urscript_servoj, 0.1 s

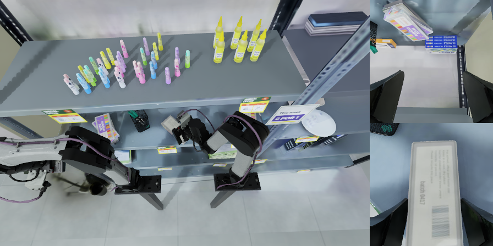R joints 44 98 22 52 0 0, 272 37 35, 65 64 -41, 70 -71 0, 77. L joints 91 93 89 -86 27 -89, 102 515 228, 46 1 -89, -2 100 0, 87. Camera -199 15 880, 52 -1 -85, -3 -100 -1
servoj([0.7754, 1.7071, 0.3803, 0.9008, -0.0038, 0.0007]) # right
rq_move(31) # right
servoj([1.5939, 1.6253, 1.5575, -1.5086, 0.4789, -1.5609]) # left
rq_move(0) # left

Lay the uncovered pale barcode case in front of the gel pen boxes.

servoj([0.7771, 1.7317, 0.3623, 0.9119, 0.0014, -0.0065]) # right
rq_move(73) # right
